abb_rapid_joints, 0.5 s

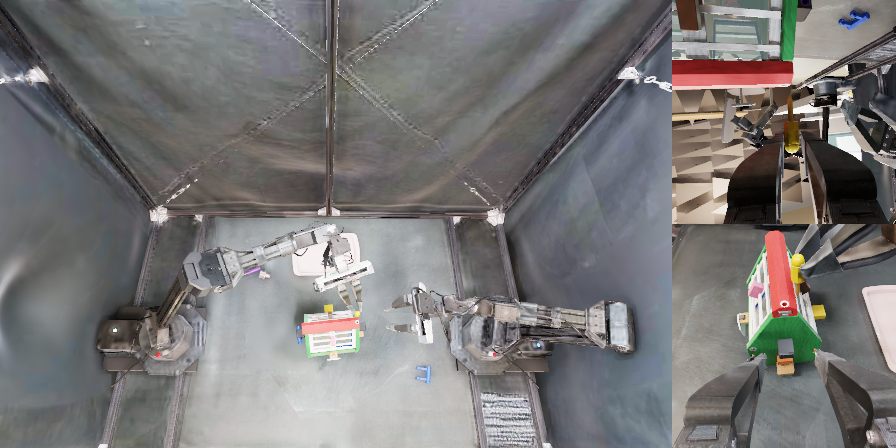R joints -14 -42 64 64 16 -71, 26 -160 194, -3 88 -48, 100 3 -1, 37. L joints 26 35 -28 -57 87 -82, 42 -70 218, -77 -32 -55, 37 -93 3, 11. Camera -208 8 1243, 44 -2 -90, 0 -100 3
T_ROB_R: MoveAbsJ [-14.3,-42.1,63.8,64.5,16.5,-70.9], vmax, fine, tool0;
T_ROB_R: g_MoveTo 37.3;
T_ROB_L: MoveAbsJ [25.5,34.6,-27.8,-56.6,86.8,-81.9], vmax, fine, tool0;
T_ROB_L: g_MoveTo 11.1;

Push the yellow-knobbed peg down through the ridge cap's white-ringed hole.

T_ROB_R: MoveAbsJ [-14.3,-42.1,63.8,64.5,16.5,-70.8], vmax, fine, tool0;
T_ROB_R: g_MoveTo 37.5;
T_ROB_L: MoveAbsJ [24.6,35.3,-27.2,-57.4,86.4,-82.6], vmax, fine, tool0;
T_ROB_L: g_MoveTo 0.0;
